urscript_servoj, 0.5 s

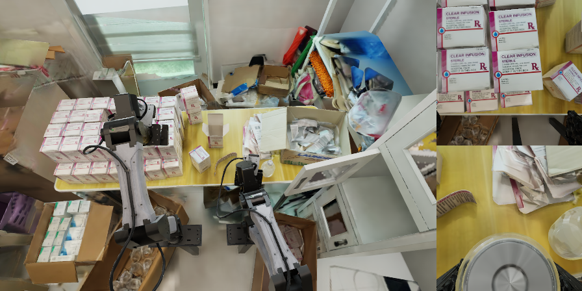R joints 13 37 21 -29 17 16, 233 -149 104, 72 -12 -68, -17 -99 0, 57. L joints 11 76 100 -83 5 11, 278 197 322, 50 1 -87, -1 -100 -2, 94. Camera -135 -36 960, 50 1 -87, -2 -100 -2
servoj([0.2334, 0.6394, 0.3592, -0.5032, 0.2883, 0.2742]) # right
rq_move(100) # right
servoj([0.1958, 1.3340, 1.7379, -1.4549, 0.0935, 0.1865]) # left
rq_move(0) # left

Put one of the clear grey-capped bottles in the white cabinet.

servoj([0.2555, 0.6259, 0.4017, -0.5350, 0.3399, 0.2996]) # right
rq_move(118) # right
